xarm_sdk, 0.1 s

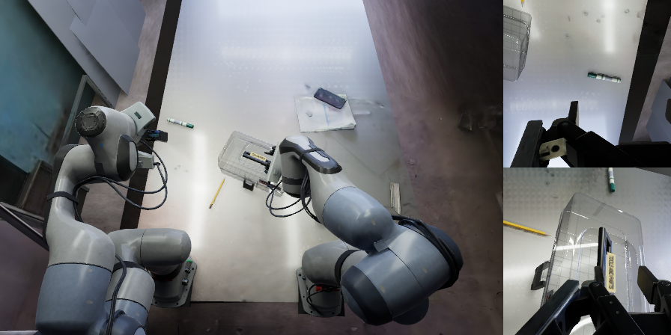R 380 -55 232, 49 59 -64, 86 -24 44, 42. L 348 342 394, 46 -1 -89, -1 100 -1, 88. Camera -169 -17 1214, 46 1 -89, 5 -100 1
right.set_servo_cartesian([380.4, -54.7, 231.6, 145.2, -39.2, 98.0])
right.set_gripper_position(401)
left.set_servo_cartesian([348.3, 342.0, 394.5, -179.3, 27.5, -179.4])
left.set_gripper_position(850)

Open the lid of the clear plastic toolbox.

right.set_servo_cartesian([335.7, -58.2, 228.0, 138.3, -41.5, 97.7])
right.set_gripper_position(402)
